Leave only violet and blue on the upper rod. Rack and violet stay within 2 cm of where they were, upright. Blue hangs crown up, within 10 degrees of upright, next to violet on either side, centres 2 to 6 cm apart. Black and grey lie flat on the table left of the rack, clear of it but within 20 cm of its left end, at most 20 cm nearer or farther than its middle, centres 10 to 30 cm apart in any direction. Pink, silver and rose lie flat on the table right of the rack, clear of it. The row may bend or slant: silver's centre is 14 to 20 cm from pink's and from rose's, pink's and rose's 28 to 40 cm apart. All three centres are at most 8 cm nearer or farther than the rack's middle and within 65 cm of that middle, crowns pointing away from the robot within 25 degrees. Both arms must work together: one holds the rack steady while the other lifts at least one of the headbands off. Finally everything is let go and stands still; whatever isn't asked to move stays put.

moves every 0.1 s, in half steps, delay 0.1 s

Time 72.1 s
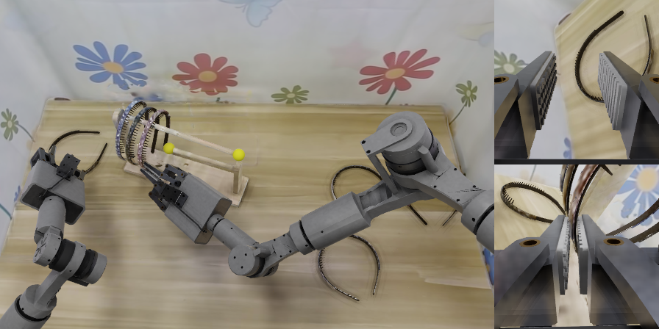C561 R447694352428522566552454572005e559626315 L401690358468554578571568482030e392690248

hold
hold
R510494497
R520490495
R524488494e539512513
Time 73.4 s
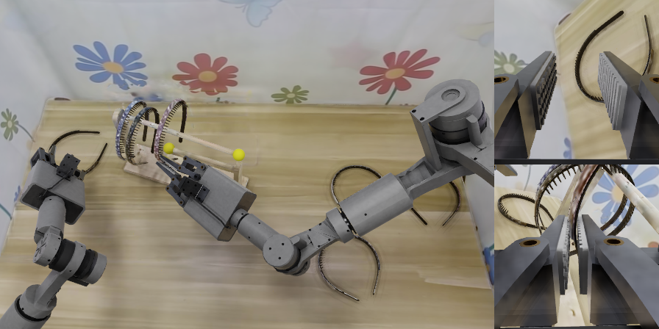C561 R459676349428523565551454573005e572616323 L401690358468554578571568482030e392690248

R501384492
R502386498
R531410512496506494496
R560434524491512491496
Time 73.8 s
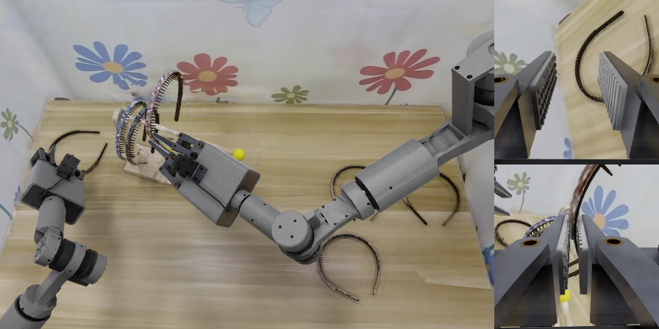C561 R460656348428524566552454573005e574600325 L401690358468554578571568482030e392690248

R570440531491514489496
R568440530491514487496
R568438530491514489496
R568440530491514489496
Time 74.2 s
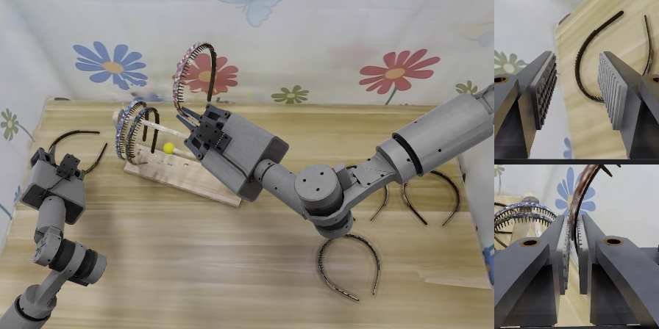C561 R474645353438536570554455571005e583580325 L401690358468554578571568482030e392690248

R570440531491514489496e540396471
R568438532491514489496e540396465
R570438531493516486496
R570440529491516489496
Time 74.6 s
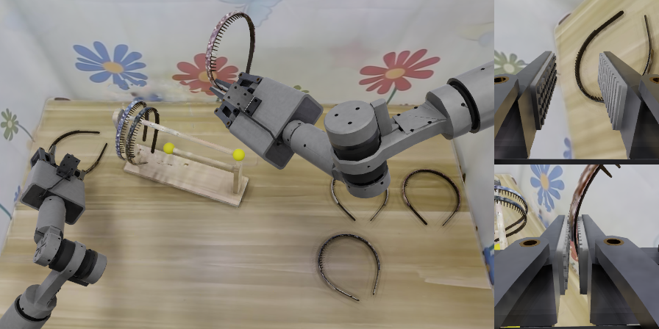C561 R489634359450547573557455568005e592562320 L401690358468554578571568482030e392690248

R539462519496508494496
R509484509
hold
hold
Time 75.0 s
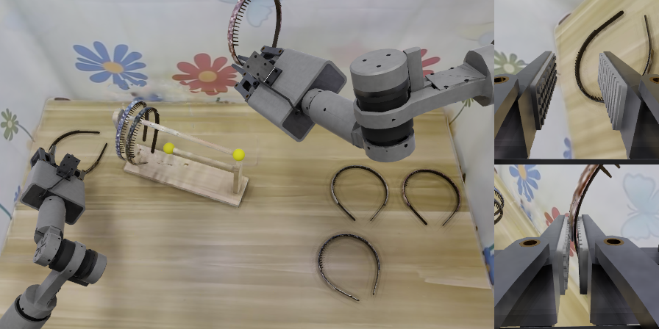C561 R497627363456550574560455566005e597554316 L401690358468554578571568482030e392690248

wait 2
R506520504494504498496e496506504
R521574509478516497496e485526513
R537640510458530495496e472552526
R548690495443540490496e460574533
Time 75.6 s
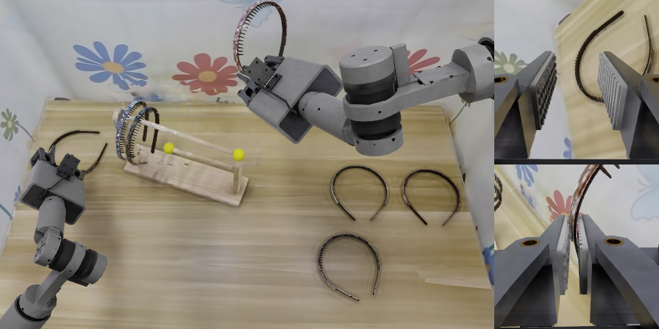C561 R501643364465563569566464566005e594560319 L401690358468554578571568482030e392690248

R554712470435548490496e452590533
R550712445431552493496e452598529
R539694425433550492496e455600523
R525660420443544494496e459592515
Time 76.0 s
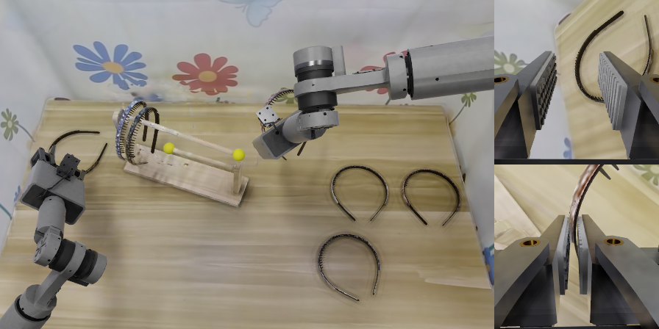C561 R511686354490592538587489549005e585577324 L401690358468554578571568482030e392690248

R513616429458536497496e468574508
R505568456474522498496e482544503
R501526484490508499496e492518501
R500504496
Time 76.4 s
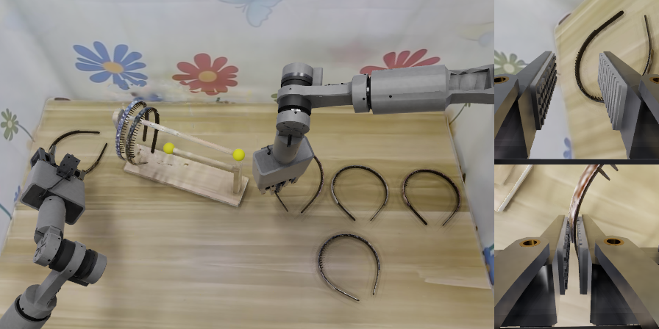C561 R513703344497598518594496534005e581589326 L401690358468554578571568482030e392690248

hold
hold
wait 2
R498512504
R496524506
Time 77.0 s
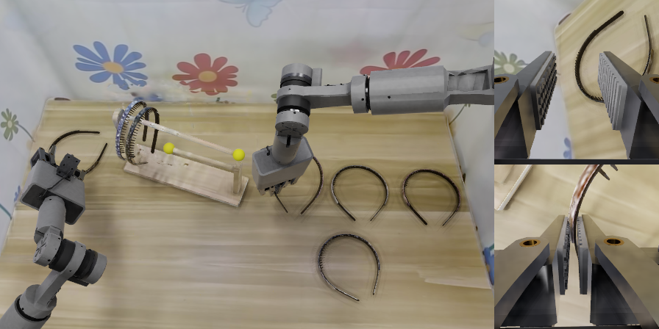C561 R513703344497598518594496534005e580589326 L401690358468554578571568482030e392690248

R494528504
R494528504
R492528505
R494524504
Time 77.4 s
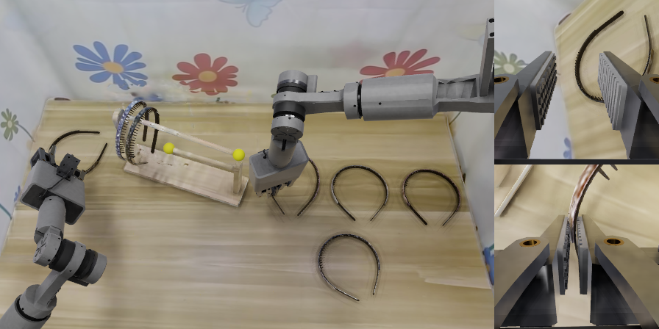C561 R512708345497598518594497534005e578593326 L401690358468554578571568482030e392690248

R496526504
R494528506
R494528504
R496516502
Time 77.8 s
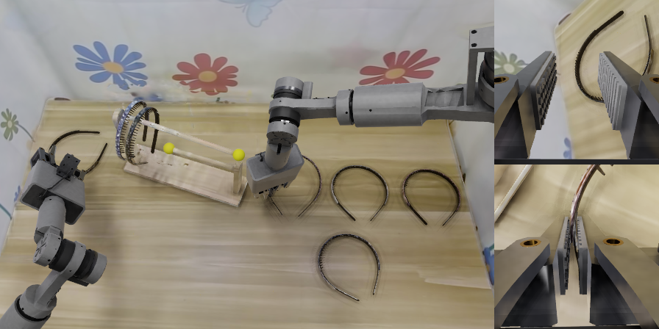C561 R510714347497598519594496535005e576598326 L401690358468554578571568482030e392690248

R498512500
R496516502
R498512502500500500520
R500504500500500500520
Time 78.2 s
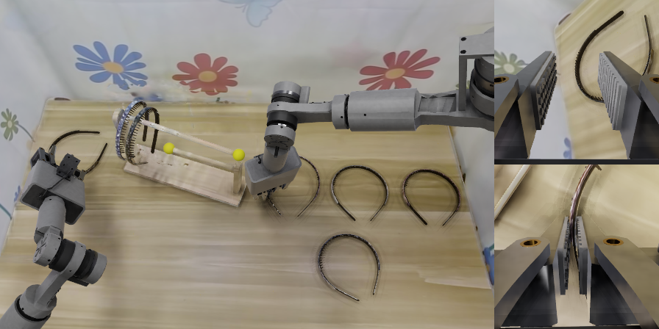C561 R510717347497598519594496535006e575600325 L401690358468554578571568482030e392690248

R500500500500500500518
R500500500500500500508
hold
hold
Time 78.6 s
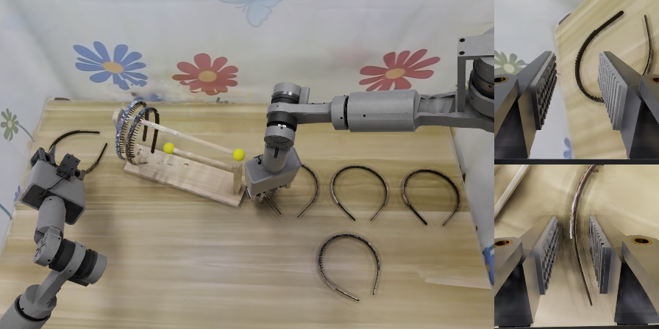C561 R510717347497598519594496535022e575599325 L401690358468554578571568482030e392690248

hold
R500454500500500500510
R500408500500500500510
R511420491500494496509
R529454478497490492505
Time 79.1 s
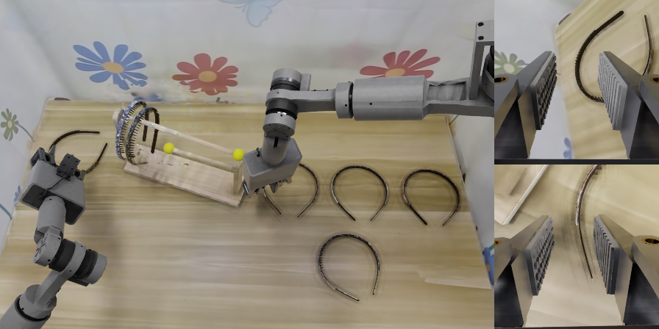C561 R510704346498598518593495536029e577592325 L401690358468554578571568482030e392690248

R534468472497488490500
R534468474497486490500
R517482485498492496500
R504496498
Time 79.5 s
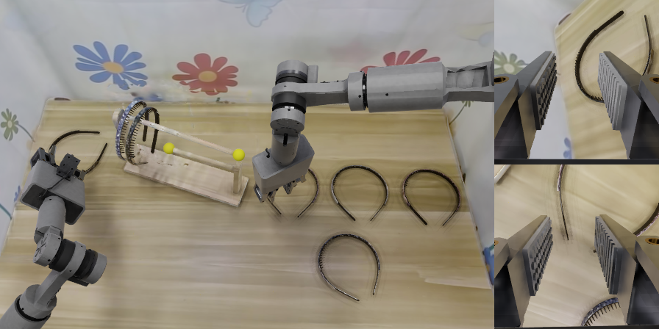C561 R516699340503599515589491544030e579587325 L401690358468554578571568482030e392690248

hold
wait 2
L508506497496502498500e504500506
L536520492487506493500e514502523
L571532483477512489500e527502544
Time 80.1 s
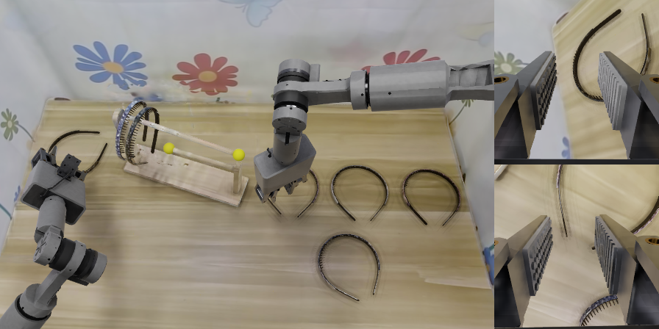C561 R516699340502599515589491544030e580586325 L402691358469557577571567479030e393690250

L602536473469520490500e540500563
L620532462463526492500e549496575
L623524450462532499500e553490579
L613510444464536502500e551486573
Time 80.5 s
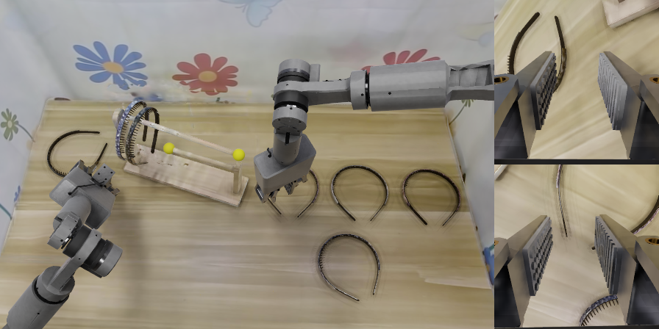C561 R516699340502599515589491544030e580586325 L426700348485578560568552448030e402689263

L591500444470536506500e546484563
L565494456478530505500e535486548
L538494473488518505500e522490529
L513496491496508502500e509496511
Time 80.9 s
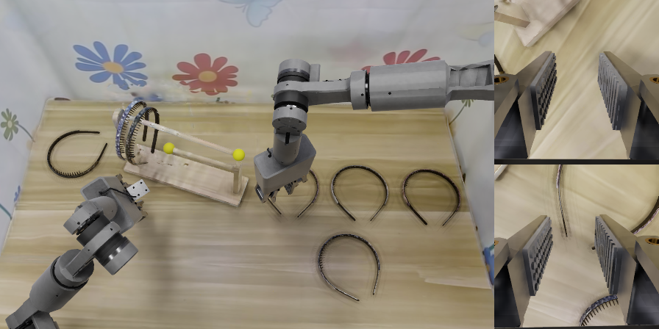C561 R516699340502599515589491544030e580586325 L439701339493587548554544428030e409687273

L504498498
hold
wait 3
L508496501502502500500e500498506
L532486506504512502500e500492526
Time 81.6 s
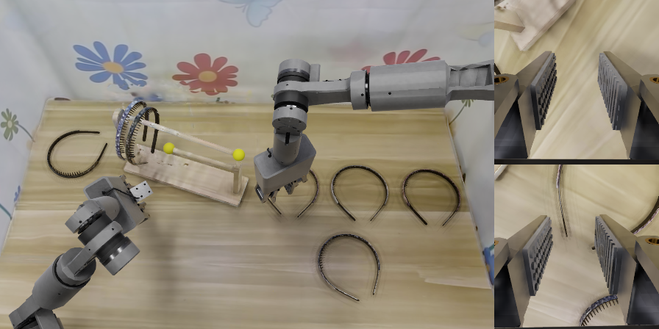C561 R516699340502599515589491544030e580586325 L441700339494588548552544426030e410686275

L561476508506526504500e500482554
L579468507509536509500e499470578
L582466501509542517500e502458596
L574470497512546523500e503444606
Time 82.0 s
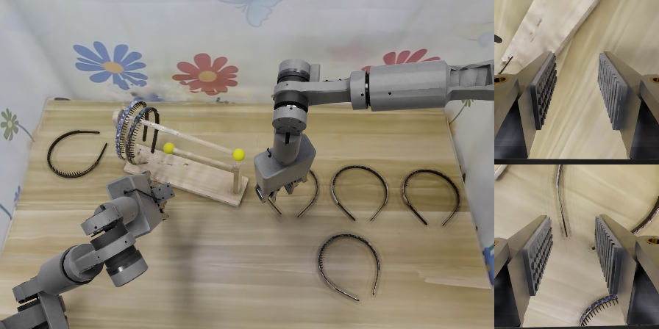C561 R516699340502599515589491544030e580586325 L455696339501586551533548419030e410681287

L554478496512546531500e501432610
L522486501513542541500e505420610
L493492511515534549500e507410606
L465492522515526551500e506406596
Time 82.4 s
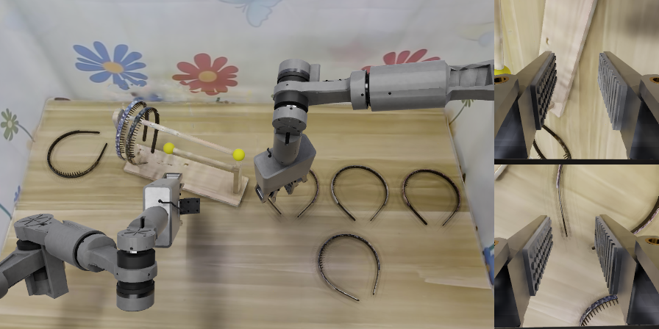C561 R516699340502599515589491544030e580586325 L464692337496582558493557418030e411667308

L444486534515518551500e505406582
L433482541515510547500e504412566
L435478540515504539500e501426552
L444478536512500529500e502442536
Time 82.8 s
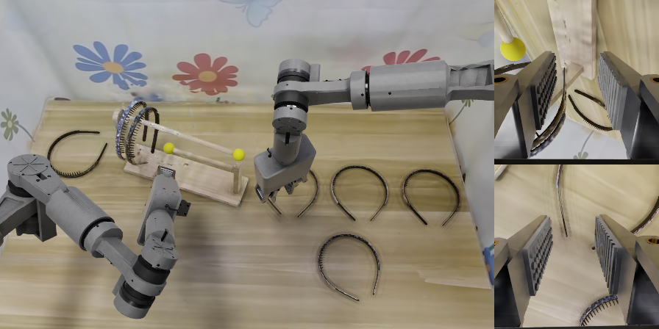C561 R516699340502599515589491544030e580586325 L451690344474569567461556427030e412649325

L465484522507500518500e501464520
L487492509505500508500e503486508
hold
hold
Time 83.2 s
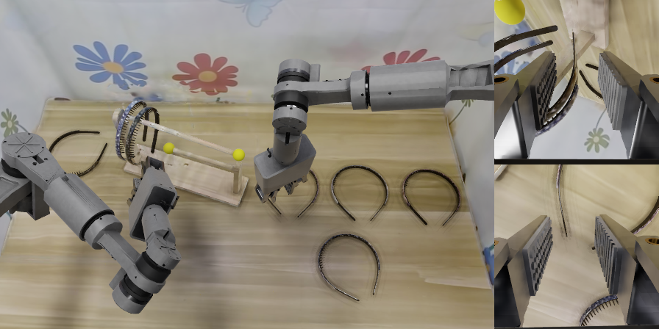C561 R516699340502599515589491544030e580586325 L446688347468564570456555429030e412643329

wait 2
L495506508496498500500
L489512517494498500500
L485514523496498502500
L487512519496498502500
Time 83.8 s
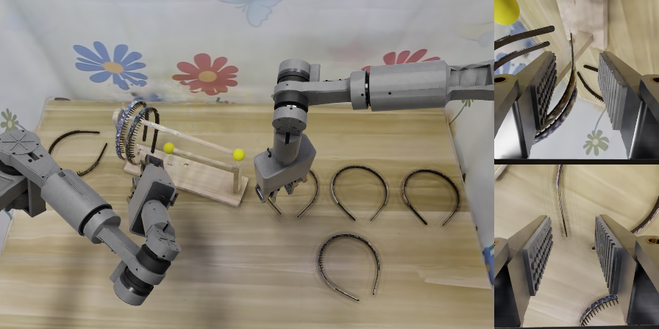C561 R516699340502599515589491544030e580586325 L445690350468566567457553427030e409642329

L489512517496498502494e480512495
L489516519498500502494e478516493
L487520517498498500495
L487514517
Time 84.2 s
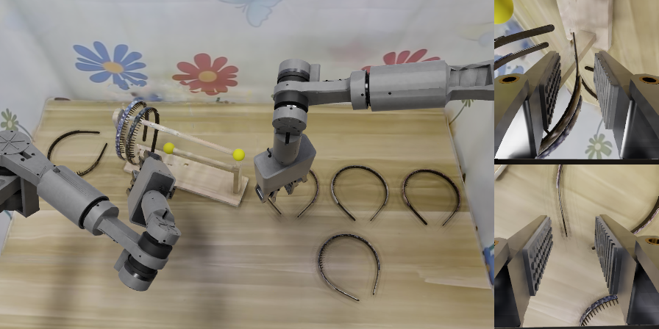C561 R516699340502599515589491544030e580586325 L443693354467567566457552426023e406642329

L493506509498500502477
L498502502498500502477
L500500500500500500486
Le498508496
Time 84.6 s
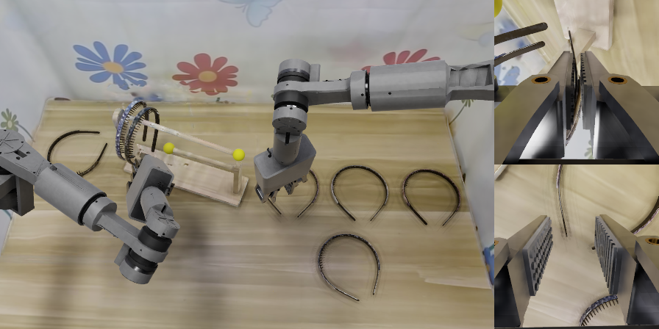C561 R516699340502599515589491544030e580586325 L442694355466567566457551426004e404642330

hold
hold
L514490499502500500496
L528480496506500498496
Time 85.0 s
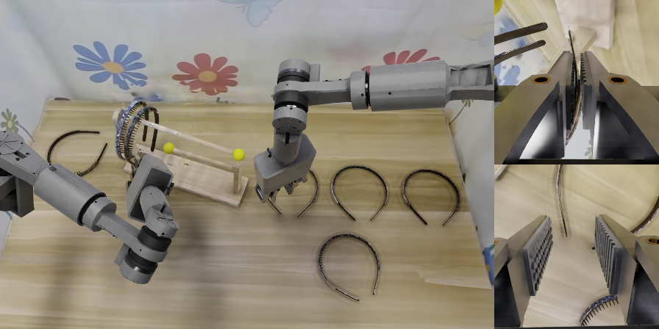C561 R516699340502599515589491544030e580586325 L442693355465567566457551426004e405643329

L534468496506500498496
L532460498506500498496
L524442498e528498498
L514426497e524492500
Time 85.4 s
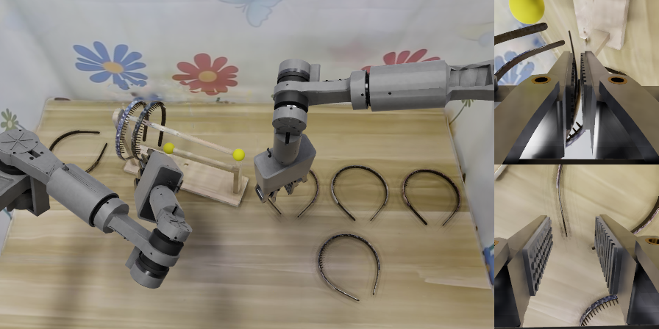C561 R516699340502599515589491544030e580586325 L447686355466565568457554427004e411641330

L510410495
L510394495
L512390497
L510390499
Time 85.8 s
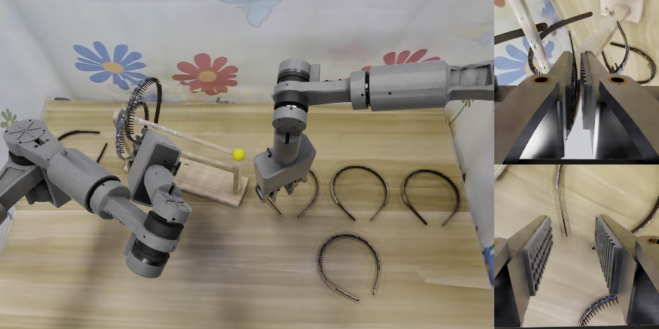C561 R516699340502599515589491544030e580586325 L449666354465565568458554427004e417636331

L503410508505496488496
L499432514510492475496
L497466510507494484496e491474511
L498490504e492484507
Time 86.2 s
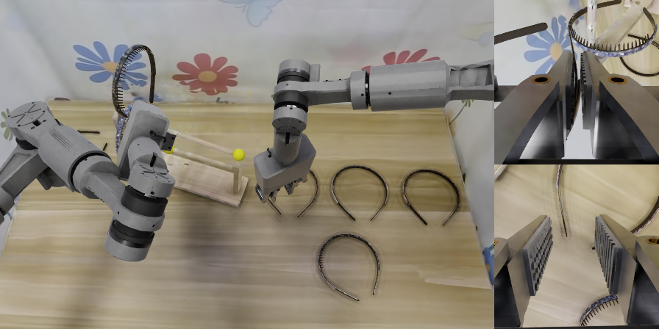C561 R516699340502599515589491544030e580586325 L450649355470565570466561428004e422628333

L496498502
hold
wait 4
L500500500e502502498
L504504502502498496496e502508496
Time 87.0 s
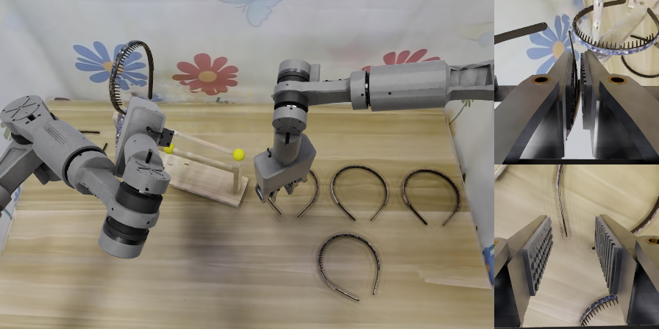C561 R516699340502599515589491544030e580586325 L450649355470565570466562429004e421627334

L506508504503494490496e500518494
L506510504505492484496e497528490
L508514505509490479496e495534488
L506516506510488475496e495542484
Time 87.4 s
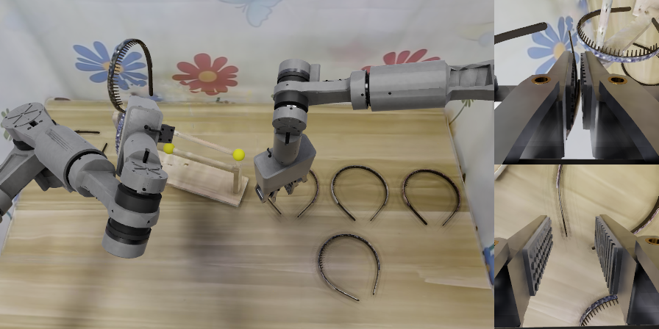C561 R516699340502599515589491544030e580586325 L450650357473564571476567430004e420631333

L505516508510484473496e495548480
L503516508510482471496e494552476
L498516506512480469496e492554472
L492516505514476467496e490558469
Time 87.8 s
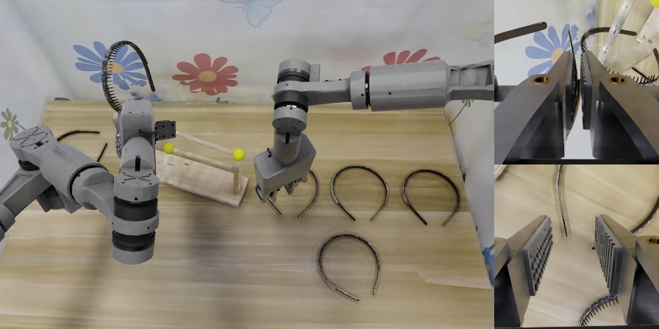C561 R516699340502599515589491544030e580586325 L451652359477563574499576435004e419641329

L484516505516474465496e490560465
L478514503516474465496e488560463
L470514500516472467496e489558459
L462512497516470469496e491556456
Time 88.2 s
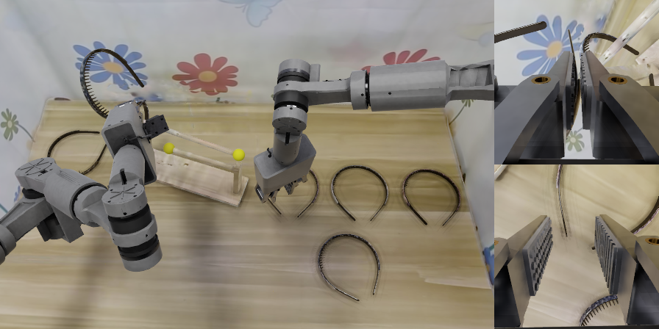C561 R516699340502599515589491544030e580586325 L446654360478558579535580451004e416654320

L455512493516468471496e491554454
L451510489516468471496e491550454
L449510487516468473496e491548454
L447508483515468477496e491544454
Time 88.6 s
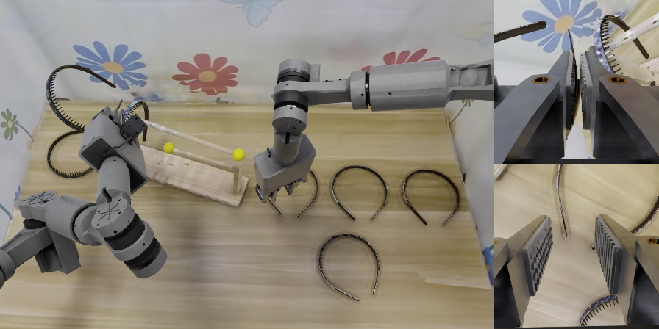C561 R516699340502599515589491544030e580586325 L438656358473553580558575470004e414663312

L445508480513470481496e493540456
L447508479513472483496e491536458
L451508479513476485496e492530462
L459506479511478487496e492524466
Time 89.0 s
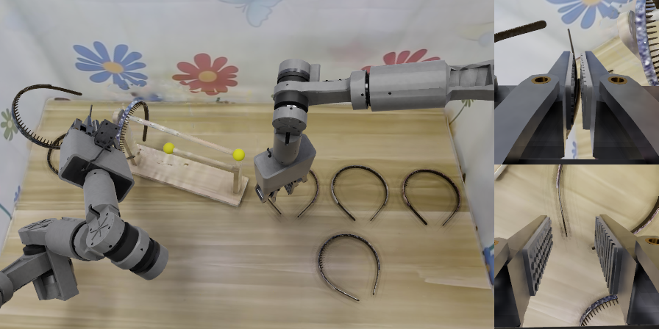C561 R516699340502599515589491544030e580586325 L426657354463549579573568492004e413671304

L465504480507482491496e496518474
L475504486506488494496e497514480
L485504491504494496496e497508488
L494502496e500504496
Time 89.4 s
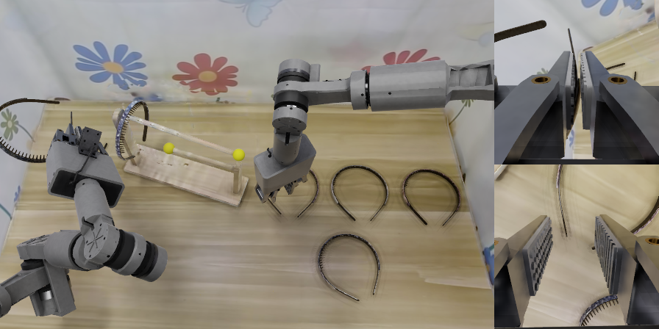C561 R516699340502599515589491544030e580586325 L420657351457547577577563505004e412675299

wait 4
L500502500e500502498
L500508504e497508488
L503518508502500496496e490516475
L503528510501502492496e483524461
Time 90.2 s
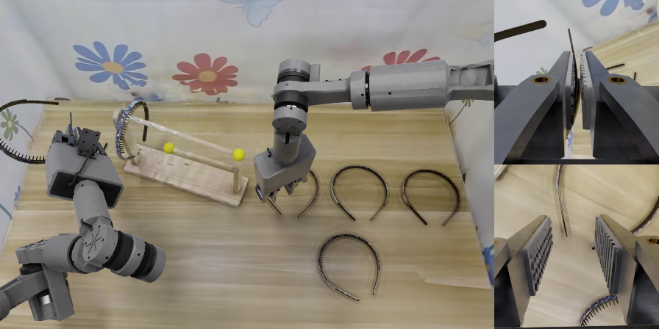C561 R516699340502599515589491544030e580586325 L420658351458546578578562505004e411676296

L503536510501504492496e477530449
L503542510501502490496e474534436
L503550510503502490496e471534424
L501558508503504488496e466534412
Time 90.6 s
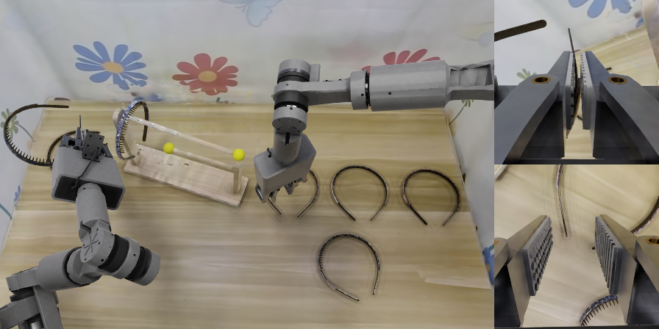C561 R516699340502599515589491544030e580586325 L421665354463547580583556505004e406682285

L498562502501504486496e463532402
L494566498501502484496e465526396
L494568494501502484496e465520388
L491570487501502486496e466514384
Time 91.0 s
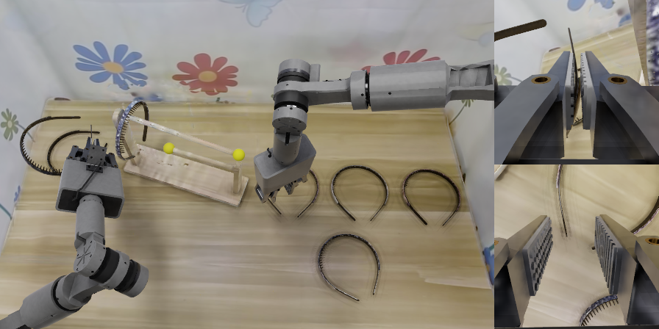C561 R516699340502599515589491544030e580586325 L422679356473548583589545503004e399688262

L489570481501502484496e466504380
L488570477501502484496e468496380
L486566471501502484496e474488381
L486564465499502486496e479482387
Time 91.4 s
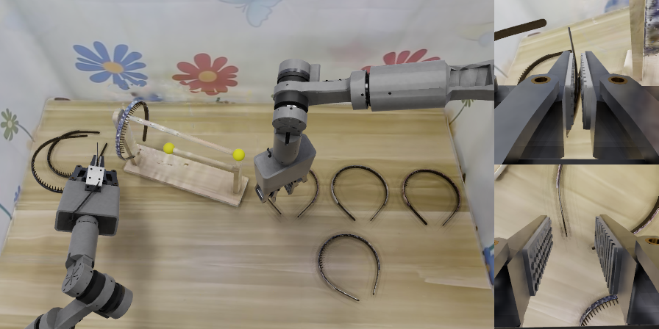C561 R516699340502599515589491544030e580586325 L421692352482549585594533501005e393688239

L486560463497502486496e483476395
L487554461497502486496e486472403
L487546461499502488496e488470411
L489540461497502490496e491468422
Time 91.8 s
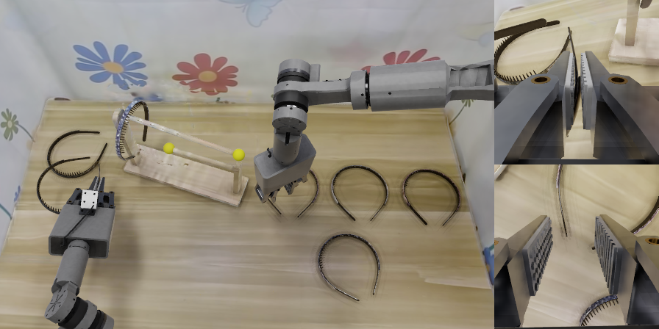C561 R516699340502599515589491544030e580586325 L420702345489550586597523499005e390684219

L490536465497500490496e496472436
L492528470497500492496e497474448
L492520476498500496496e497480462
L497510486e499488478
